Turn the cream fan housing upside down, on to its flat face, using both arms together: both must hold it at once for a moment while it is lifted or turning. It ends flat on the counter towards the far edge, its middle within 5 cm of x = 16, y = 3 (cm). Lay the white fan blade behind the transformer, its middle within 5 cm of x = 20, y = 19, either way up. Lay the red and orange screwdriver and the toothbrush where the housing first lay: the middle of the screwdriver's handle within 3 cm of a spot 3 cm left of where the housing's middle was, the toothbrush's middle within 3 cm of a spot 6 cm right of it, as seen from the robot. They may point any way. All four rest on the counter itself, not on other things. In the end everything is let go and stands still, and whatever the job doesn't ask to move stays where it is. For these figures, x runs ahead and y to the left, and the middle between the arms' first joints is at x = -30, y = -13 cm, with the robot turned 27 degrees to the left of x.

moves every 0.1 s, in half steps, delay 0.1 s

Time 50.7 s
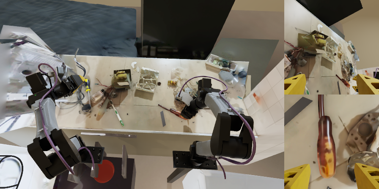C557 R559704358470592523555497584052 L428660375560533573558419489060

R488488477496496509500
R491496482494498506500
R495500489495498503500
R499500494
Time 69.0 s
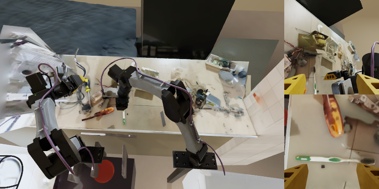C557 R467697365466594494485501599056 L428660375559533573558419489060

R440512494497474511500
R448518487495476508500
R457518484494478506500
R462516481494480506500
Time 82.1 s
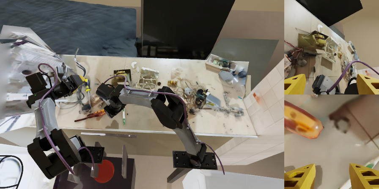C557 R462710360479596519573502569039 L428660375559533573558419489060

R540450504503558501495
R543452502503558498495
R545452501502558496500
R546452498502554496500
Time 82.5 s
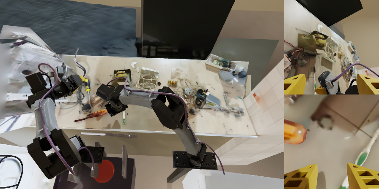C557 R465710361486596524589502546032 L428660375559533573558419489060

R544452499502548496500
R539450499503542498500
R538450500503538498500
R536450501503538498500
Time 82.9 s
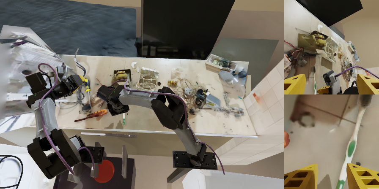C557 R469711360493597524596501526032 L428660375559533573558419489060

R536450501502536496500
R532450502505530497500
R524448504506520499500
R518448506506512499500
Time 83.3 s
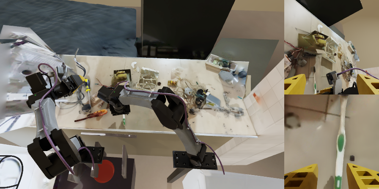C557 R472711360498597524599499512032 L428660375559533573558419489060

R513448506506506499500
R513448506506504499500
R511448507507502500500
R509452506507502500500
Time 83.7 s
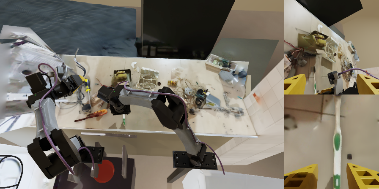C557 R473709360499597524599498510032 L428660375559533573558419489060

R508460505
R503476505
R503494501
R503506498
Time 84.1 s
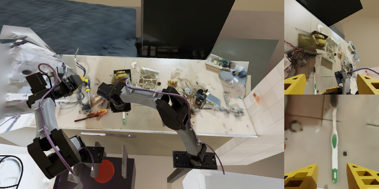C557 R474704361499596527600499509032 L428660375559533573558419489060

R502508499
R500506500
R500506500
R500506500
R500506500
R500506500
R500506500
R500506500
R500506500
R500506500
R499506498
R499506498
R499506498
R500506500
R500506500
R500532507
R500560516
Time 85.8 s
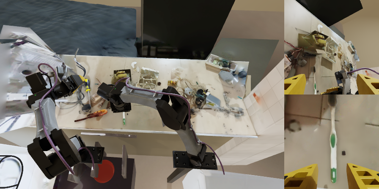C557 R474704360499596527600498509032 L428660375559533573558419489060

R498572520
R495576522
R492564521
R490550518
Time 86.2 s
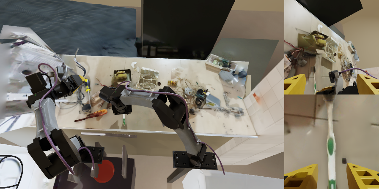C557 R475713362501596526600497508032 L428660375559533573558419489060

R489538513
R493532511
R496532509
R498532508
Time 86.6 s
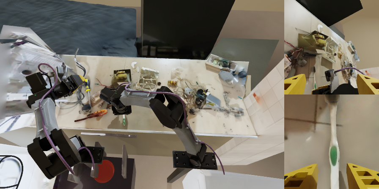C557 R474716363499596527600499508032 L428660375559533573558419489060

R500532507
R500530504496494498500
R500526504496494498495
R501524502496496498495
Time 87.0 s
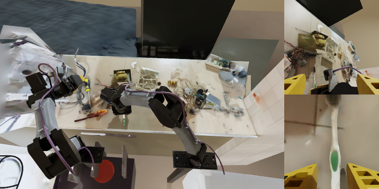C557 R474717364499596528600499509030 L428660375559533573558419489060

R500522500497496499494
R500522500497496499494
R500522500496496498494
R498516501497498499494
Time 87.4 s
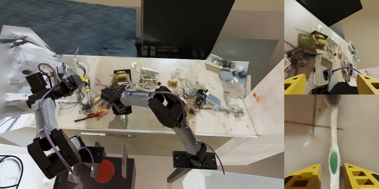C557 R474719364499596527599498510021 L428660375559533573558419489060

R498512501497498499494
R500512500497500499494
R503510501498500497494
R504510500498500497494
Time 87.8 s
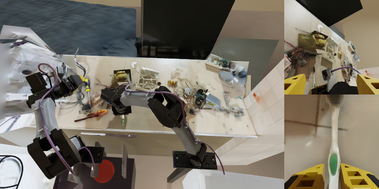C557 R473719364497596527599500511013 L428660375559533573558419489060

R504510500498500497495
R504510500498500497495
R504510500498500497495
R504490500498500497507
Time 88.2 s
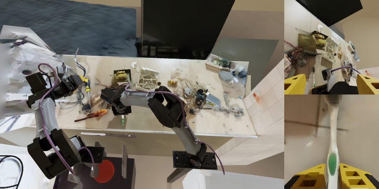C557 R473719364497596527599500511012 L428660375559533573558419489060

R504470500
R503450501
R503430498
R502436496
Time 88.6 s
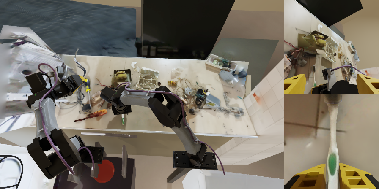C557 R473717365498596527599499511012 L428660375559533573558419489060

R503448493
R503456493
R500456496
R498456497
